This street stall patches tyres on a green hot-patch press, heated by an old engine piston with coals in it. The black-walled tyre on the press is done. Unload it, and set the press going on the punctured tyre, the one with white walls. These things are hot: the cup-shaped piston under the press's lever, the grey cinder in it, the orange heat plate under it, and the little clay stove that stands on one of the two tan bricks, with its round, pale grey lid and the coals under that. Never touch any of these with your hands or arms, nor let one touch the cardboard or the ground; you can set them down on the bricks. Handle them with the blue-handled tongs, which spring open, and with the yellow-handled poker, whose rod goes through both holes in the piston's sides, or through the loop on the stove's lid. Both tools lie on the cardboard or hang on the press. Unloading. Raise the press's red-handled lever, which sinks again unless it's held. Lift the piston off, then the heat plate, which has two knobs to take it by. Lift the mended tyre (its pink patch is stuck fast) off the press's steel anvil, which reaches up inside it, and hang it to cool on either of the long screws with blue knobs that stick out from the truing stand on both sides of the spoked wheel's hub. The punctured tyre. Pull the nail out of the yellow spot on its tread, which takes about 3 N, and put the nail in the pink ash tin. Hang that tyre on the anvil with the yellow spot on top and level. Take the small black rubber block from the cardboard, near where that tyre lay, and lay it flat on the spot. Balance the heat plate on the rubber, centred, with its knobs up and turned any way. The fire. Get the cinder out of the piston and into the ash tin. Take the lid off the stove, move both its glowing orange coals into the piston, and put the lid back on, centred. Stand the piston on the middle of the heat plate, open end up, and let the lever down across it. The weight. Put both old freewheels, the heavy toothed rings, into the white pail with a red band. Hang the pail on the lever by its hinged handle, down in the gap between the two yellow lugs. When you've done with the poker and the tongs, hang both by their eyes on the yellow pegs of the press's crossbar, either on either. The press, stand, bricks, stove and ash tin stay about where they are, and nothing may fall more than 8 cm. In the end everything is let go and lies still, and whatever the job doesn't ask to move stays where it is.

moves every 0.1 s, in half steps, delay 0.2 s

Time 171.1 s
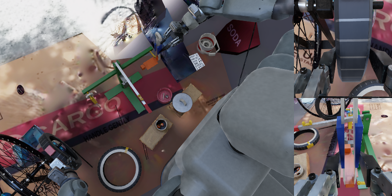C575 R512740372426547451445501584026e643670374 L402773248457583536565500576044e458640169

L506504498500500500519
L504502499499500498506
L506504498
hold
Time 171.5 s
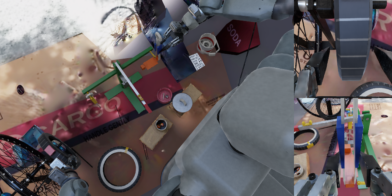C575 R512740372426547451445501584026e643670374 L401775248457583536564500577065e458642168

hold
L510488494
L519472489
L531446481
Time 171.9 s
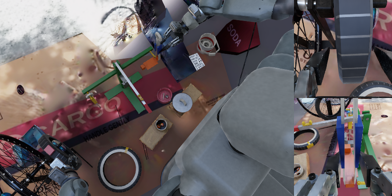C575 R512740372426547451445501584026e643670374 L402774247457583535564500577066e459640169

L543432473
L530458482
L515490492
L506502498
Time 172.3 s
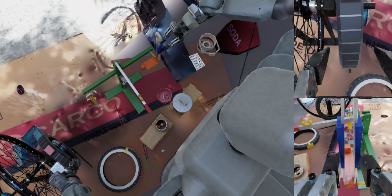C575 R512740372426547451445501584026e643670374 L407764244457583535564501577066e461625174

hold
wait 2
L502500499e502502496
L502504493503502500500e505508488
L504512486502506499500e510518475
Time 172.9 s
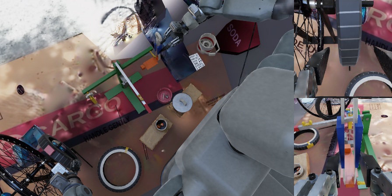C575 R512740372426547451445501584026e643670374 L408763243457583535564500577066e462624173

L507522475500508497500e515528463
L509530474502510499500e518540457
L520544474502512496500e520552453
L537558481502516493500e517564453
